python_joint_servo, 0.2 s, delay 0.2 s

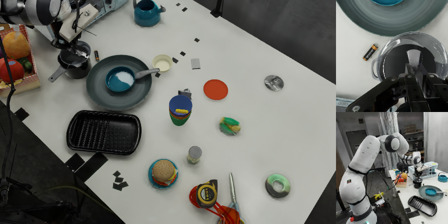R joints 2 41 10 -93 -11 135 -61, 678 128 146, 1 -2 -100, -98 19 -2, 12. Camera 192 -431 929, 43 17 -88, 39 -92 1
arm.servo_j([0.040, 0.718, 0.173, -1.629, -0.187, 2.360, -1.070])
arm.gripper.move(0.012)

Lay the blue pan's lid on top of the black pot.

arm.servo_j([0.070, 0.781, 0.178, -1.537, -0.174, 2.321, -1.034])
arm.gripper.move(0.000)
